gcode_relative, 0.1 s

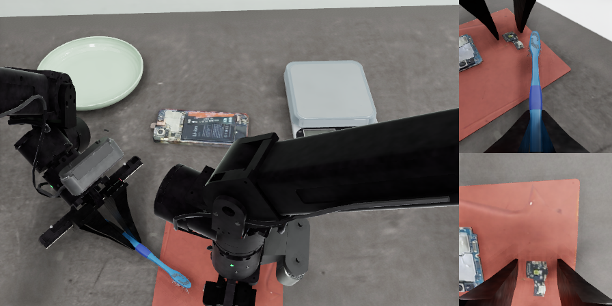R 180 1 15, 1 5 -100, -97 23 0, 33. L 250 134 33, -56 -61 -56, -73 68 -2, 10. Camera -75 21 612, 63 -5 -78, -7 -100 0

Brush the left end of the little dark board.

T1 G91 G1 X0.3 Y0.5 Z1.1 A0.0 B0.0 C0.0 S32.3
T2 G91 G1 X0.0 Y0.0 Z0.0 A0.0 B0.0 C0.0 S0.0
